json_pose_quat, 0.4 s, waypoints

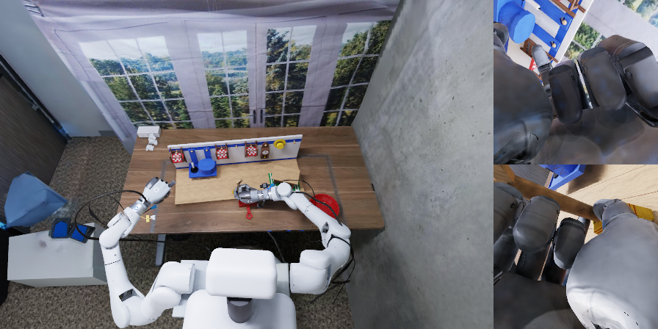R 549 40 79, 79 57 -20, 58 -81 -4, 10, tips -51 -148 239, -49 -165 239, -21 -128 155, -1 -126 152, 16 -134 143. L 447 358 258, 63 11 -77, 74 -37 56, 30, tips -72 153 216, -71 190 216, -33 154 119, -11 157 116, 4 170 108. Camera -157 -15 1381, 55 0 -83, 1 -100 0
{"right": {"position": [0.549, 0.040, 0.079], "rotation": [0.206, -0.741, -0.225, -0.598], "gripper": 0.010, "thumb": [-0.051, -0.148, 0.239], "index": [-0.049, -0.165, 0.239], "middle": [-0.021, -0.128, 0.155], "ring": [-0.001, -0.126, 0.152], "little": [0.016, -0.134, 0.143]}, "left": {"position": [0.447, 0.358, 0.258], "rotation": [0.147, 0.767, 0.542, 0.309], "gripper": 0.030, "thumb": [-0.072, 0.153, 0.216], "index": [-0.071, 0.190, 0.216], "middle": [-0.033, 0.154, 0.119], "ring": [-0.011, 0.157, 0.116], "little": [0.004, 0.170, 0.108]}}

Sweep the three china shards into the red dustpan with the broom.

{"right": {"position": [0.523, 0.017, 0.078], "rotation": [0.207, -0.740, -0.226, -0.598], "gripper": 0.000}, "left": {"position": [0.448, 0.358, 0.258], "gripper": 0.032, "thumb": [-0.072, 0.154, 0.216], "index": [-0.071, 0.190, 0.215]}}
